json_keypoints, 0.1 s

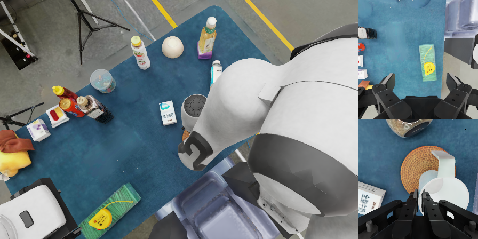R 355 -134 118, -7 0 -100, -100 0 7, 6. L 331 252 514, 1 -1 -100, -100 -2 -1, 85. Camera 276 -6 985, 17 -12 -98, -57 -82 0
{"right": {"points": [363.4, -133.8, 237.4, 367.9, -134.2, 116.8, 342.4, -134.2, 118.5]}, "left": {"points": [330.1, 252.8, 634.1, 278.4, 251.0, 513.7, 383.3, 253.2, 514.4]}}

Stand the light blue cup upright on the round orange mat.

{"right": {"points": [366.9, -132.7, 219.9, 369.2, -133.1, 99.5, 349.0, -133.1, 100.8]}}
